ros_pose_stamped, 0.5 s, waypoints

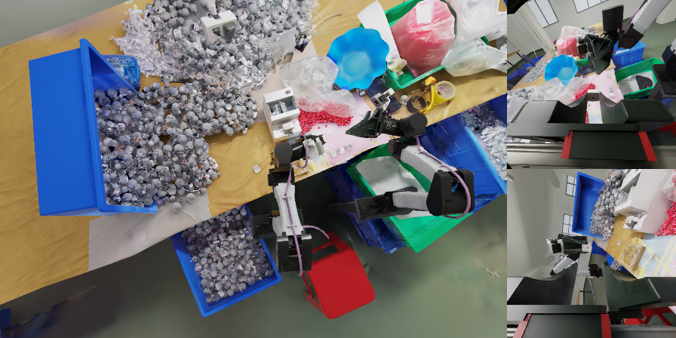R 291 -75 241, 33 94 2, 22 -6 -97, 51. L 272 45 253, 25 -97 -1, -94 -24 -23, 24. Camera 67 323 1117, 16 -2 -99, -16 -99 0
right_pose: {position: {x: 0.2908, y: -0.0750, z: 0.2411}, orientation: {x: -0.699, y: 0.039, z: -0.200, w: 0.686}}
right_gripper: {position: 0.0508}
left_pose: {position: {x: 0.2721, y: 0.0453, z: 0.2531}, orientation: {x: 0.507, y: -0.497, z: 0.602, w: 0.366}}
left_gripper: {position: 0.0244}

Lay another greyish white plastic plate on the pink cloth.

right_pose: {position: {x: 0.2815, y: -0.0419, z: 0.2407}, orientation: {x: -0.688, y: 0.019, z: -0.127, w: 0.714}}
right_gripper: {position: 0.0499}
left_pose: {position: {x: 0.2657, y: 0.0180, z: 0.2453}, orientation: {x: 0.485, y: -0.486, z: 0.584, w: 0.432}}
left_gripper: {position: 0.0137}
